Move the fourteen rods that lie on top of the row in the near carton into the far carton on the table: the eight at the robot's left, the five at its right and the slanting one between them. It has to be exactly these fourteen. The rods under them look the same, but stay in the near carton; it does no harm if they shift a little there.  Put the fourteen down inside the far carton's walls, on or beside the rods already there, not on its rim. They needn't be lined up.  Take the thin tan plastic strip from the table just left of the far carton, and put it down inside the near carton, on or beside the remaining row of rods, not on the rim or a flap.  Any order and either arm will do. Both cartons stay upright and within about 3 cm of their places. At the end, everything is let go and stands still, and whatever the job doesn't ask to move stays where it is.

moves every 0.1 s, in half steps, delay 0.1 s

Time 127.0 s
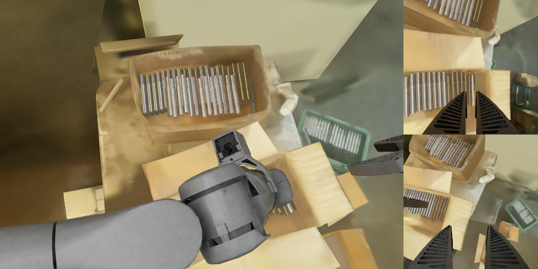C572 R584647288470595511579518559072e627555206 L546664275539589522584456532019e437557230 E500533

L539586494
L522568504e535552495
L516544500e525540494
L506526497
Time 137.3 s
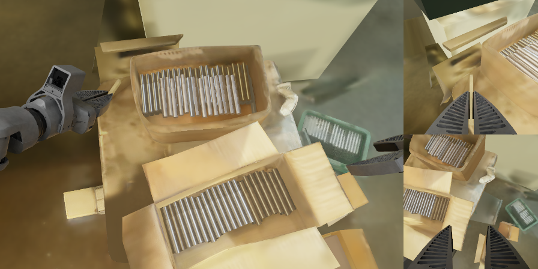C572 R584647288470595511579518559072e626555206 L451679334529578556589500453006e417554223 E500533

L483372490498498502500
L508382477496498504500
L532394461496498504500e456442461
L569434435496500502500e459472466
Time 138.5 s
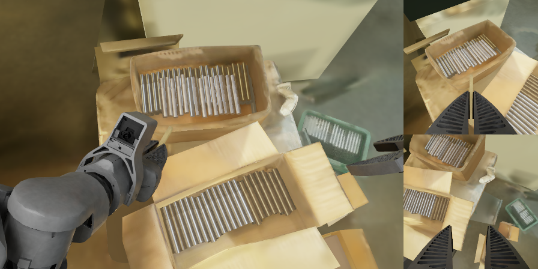C572 R584647288470595511579518559072e627555206 L492655290523586546589501455006e407540217 E500533

L611502403494502501500
L611512403494502501500
L606520408494500501500
L581552436
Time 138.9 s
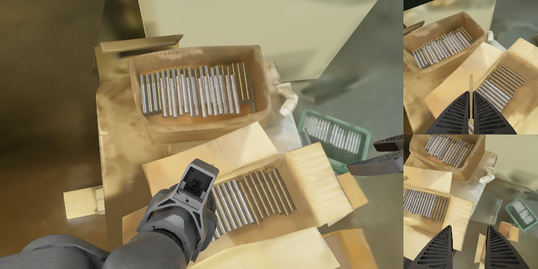C572 R584647288470595511579518559072e627555206 L512657272521588543589501455006e418544224 E500533

L556580464e567534529
L529596487e560532522
L527586509
L517566510
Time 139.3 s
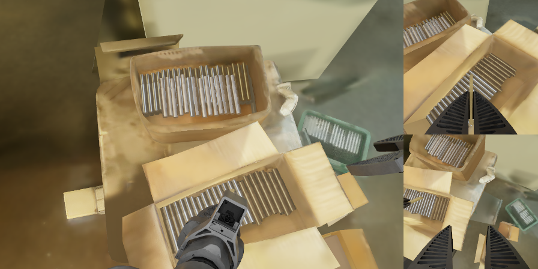C572 R584647288470595511579518559072e627555206 L520674268521588542589501454006e430551229 E500533

L510548501
L506522501498500500515e523492506
L504508500498500500515e523476508
L505490513502500498509
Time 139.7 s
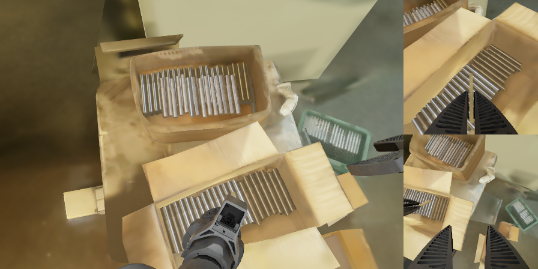C572 R584647288470595511579518559072e627555206 L521681266521589540589500454019e434554230 E500533

L503494510
L501498506
L502498504
L500498504
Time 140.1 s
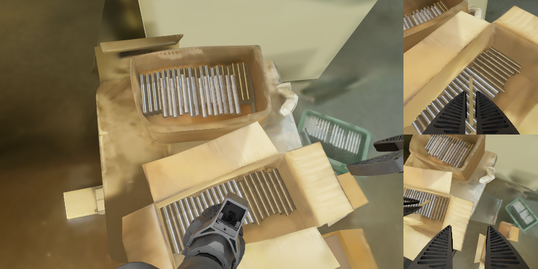C572 R584647288470595511579518559072e627555206 L521680267522589541589500454019e435552230 E500533

hold
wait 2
L498484496
L495470489
L490432479
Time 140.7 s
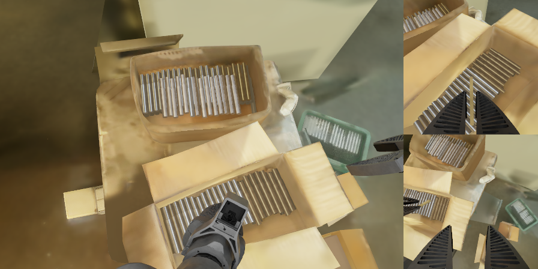C572 R584647288470595511579518559072e627555206 L521678267522588541589500454019e433548230 E500533

L485400472e479412492
L483386472500500500540e479396486
L484380478504500500540
L488412485502500500534
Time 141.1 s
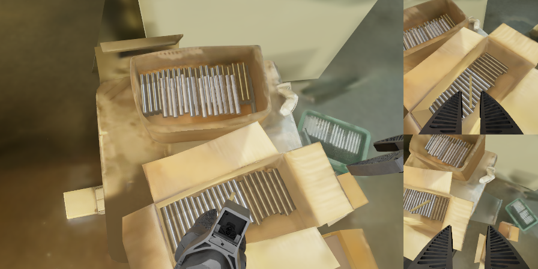C572 R584647288470595511579518559072e627555206 L518657260522589541589500454055e429535228 E500533

L489446489500500500517
L493476493500500502508e507458493
L496494496e514470497
L504494500
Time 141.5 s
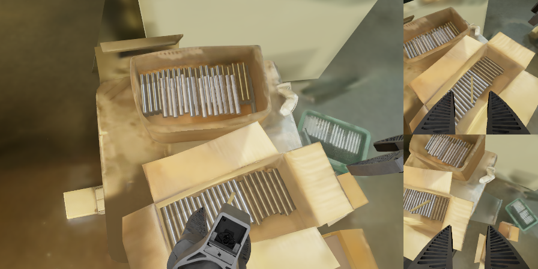C572 R584647288470595511579518559072e627555206 L517650259521588542589500455071e427527226 E500533

hold
L500502496
L500502496
L500502496
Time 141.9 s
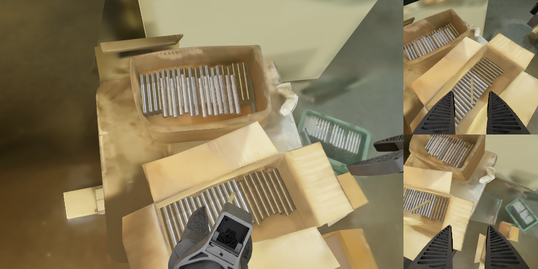C572 R584647288470595511579518559072e627555206 L517650259521588542589500454071e428526226 E500533

hold
hold
hold
hold
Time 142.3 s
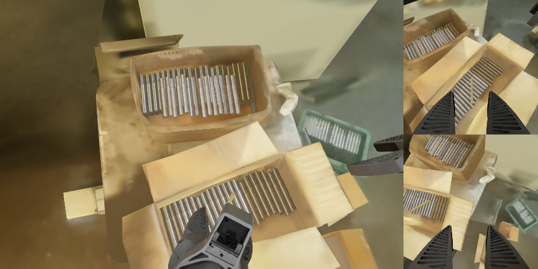C572 R584647288470595511579518559072e627555206 L517650259521589541589500454071e428526226 E500533

hold
hold
hold
hold
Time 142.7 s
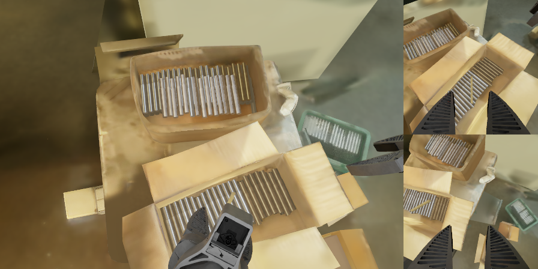C572 R584647288470595511579518559072e627555206 L517650259521589541589500454071e428526226 E500533

hold
hold
hold
hold
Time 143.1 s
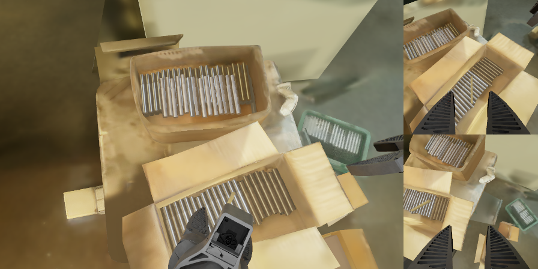C572 R584647288470595511579518559072e627555206 L517650259521589541589500454071e428526226 E500533

done
